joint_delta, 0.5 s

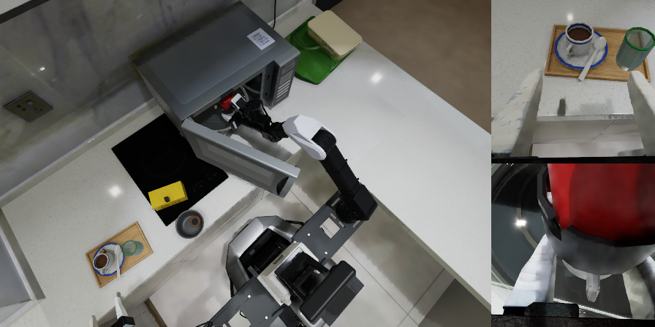R joints 8 143 -82 -38 1 0, 611 -232 94, 92 16 -37, 16 -99 -1, 52. L joints 42 104 -21 -49 -43 20, 304 474 153, 92 -7 -37, -8 -100 1, 69. Camera 164 69 926, 26 -23 -94, -66 -75 0

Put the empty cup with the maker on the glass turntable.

R493530433523505497460 L500500500500500500501
